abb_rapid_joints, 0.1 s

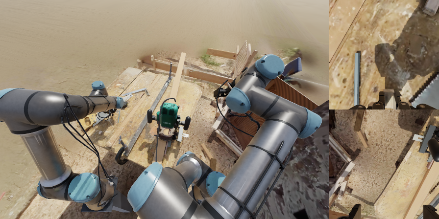R joints 45 -126 110 -94 -71 -41, 372 -368 427, 46 0 -89, 0 100 0, 87. L joints 83 -67 111 -133 -90 -14, 559 371 34, 0 0 -100, -12 99 0, 15. Camera -127 -39 923, 64 -2 -77, -1 -100 2
T_ROB_R: MoveAbsJ [45.3,-125.7,109.7,-93.8,-71.3,-41.4], vmax, fine, tool0;
T_ROB_R: g_MoveTo 86.9;
T_ROB_L: MoveAbsJ [83.2,-67.4,110.6,-133.1,-90.2,-13.7], vmax, fine, tool0;
T_ROB_L: g_MoveTo 15.3;

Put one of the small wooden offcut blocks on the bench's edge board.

T_ROB_R: g_MoveTo 87.6;
T_ROB_L: MoveAbsJ [83.2,-69.8,109.3,-129.7,-90.2,-13.8], vmax, fine, tool0;
T_ROB_L: g_MoveTo 0.0;
